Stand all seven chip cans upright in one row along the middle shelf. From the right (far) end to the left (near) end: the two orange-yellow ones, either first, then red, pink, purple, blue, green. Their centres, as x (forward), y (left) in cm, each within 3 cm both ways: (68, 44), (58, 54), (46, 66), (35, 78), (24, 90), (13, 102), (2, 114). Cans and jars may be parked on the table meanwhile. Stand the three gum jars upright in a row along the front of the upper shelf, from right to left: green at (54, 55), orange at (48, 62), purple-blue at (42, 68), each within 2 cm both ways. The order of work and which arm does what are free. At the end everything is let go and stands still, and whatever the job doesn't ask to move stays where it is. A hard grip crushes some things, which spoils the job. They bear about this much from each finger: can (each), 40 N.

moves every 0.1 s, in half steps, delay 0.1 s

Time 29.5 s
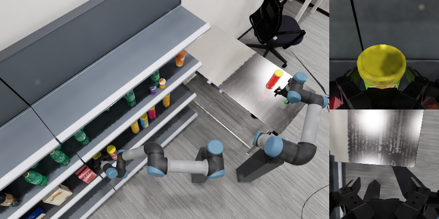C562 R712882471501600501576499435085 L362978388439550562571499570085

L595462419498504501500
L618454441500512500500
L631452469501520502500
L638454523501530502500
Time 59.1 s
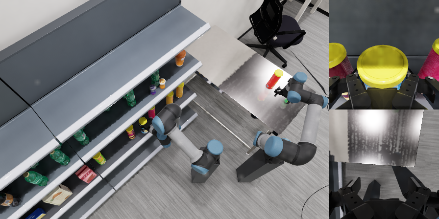C562 R712882471501600501576499435085 L448971459439550561571501570064

L442488361
L425490369
L400494389
L387496403
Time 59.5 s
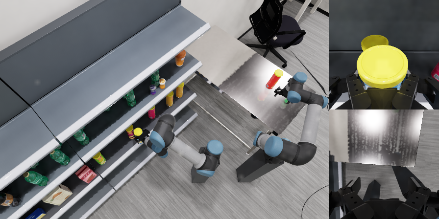C562 R712882471501600501576499435085 L435969434439550561571500570064

L374500430
L369504448
L366512476
L368516490
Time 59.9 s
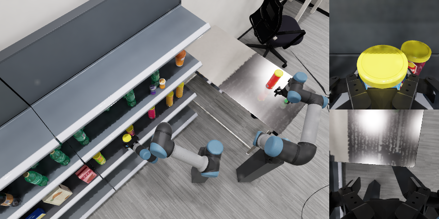C562 R712882471501600501576499435085 L411968424439550561571501570064

L378522501
L387526503
L424542505
L457554502
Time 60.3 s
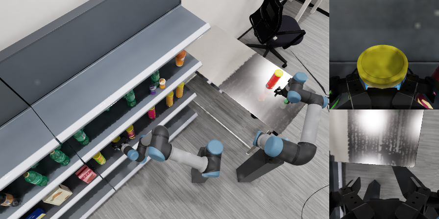C562 R712882471501600501576499435085 L390973425439550561571501570064

L489550499
L496534499
L502522499
L502518499
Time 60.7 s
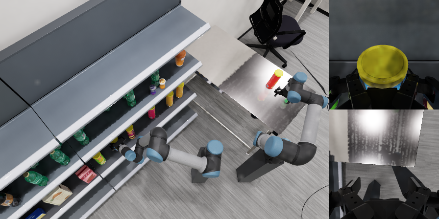C562 R712882471501600501576499435085 L389977425439550561571501570064

L502514499
L502512499
L502510499
L502510499
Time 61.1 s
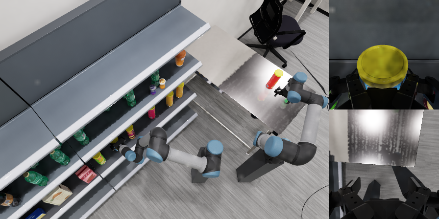C562 R712882471501600501576499435085 L389978425439550561571501570064

L500506500
L500504500
hold
hold
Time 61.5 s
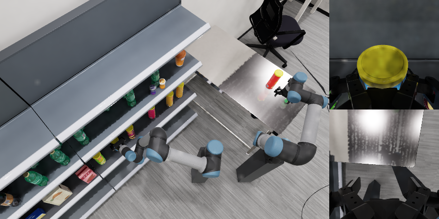C562 R712882471501600501576499435085 L389979425439550561571501570064

hold
L500502500501500498521
L500502500501500498521
L500500500500500500521
L499498498500500500515
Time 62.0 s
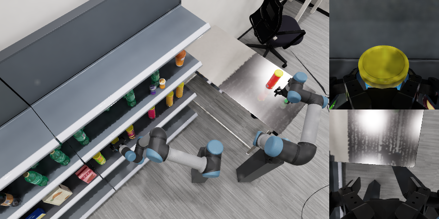C562 R712882471501600501576499435085 L389979425439550562571500570083

L524492474
L547486453
L578476445
L588472452
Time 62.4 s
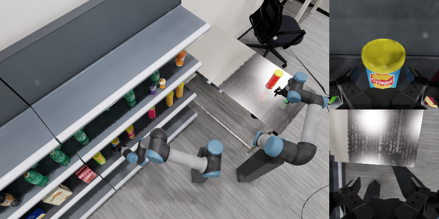C562 R712882471501600501576499435085 L399977418440551562571499570085

L603476504
L605480549
L609484592
L608486600
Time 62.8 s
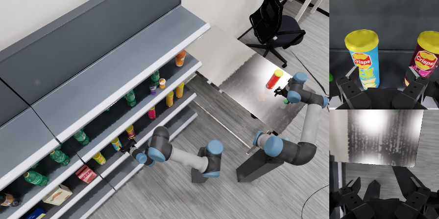C562 R712882471501600501576499435085 L416976424440551561571499570085

L608488609
L608488609
L609488606
L609488606
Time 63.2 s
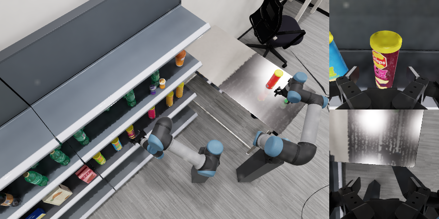C562 R712882471501600501576499435085 L436975443440551561571499570085

L609490606
L610490608
L610492608
L612494608
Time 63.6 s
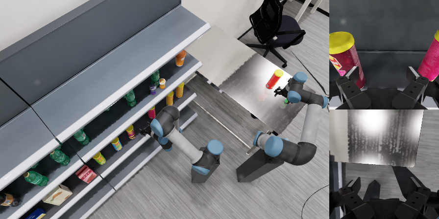C562 R712882471501600501576499435085 L456974463439550562571500570085

L613496605
L613496605
L599498592
L585498580
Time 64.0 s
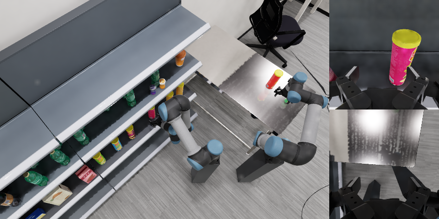C562 R712882471501600501576499435085 L476973482439550562571500570085

L550500544
L522500519
hold
hold
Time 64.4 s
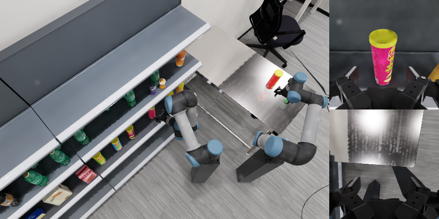C562 R712882471501600501576499435085 L482973488439550562571500570085

L480506518
L461512540
L440518561
L434520567
L435520564
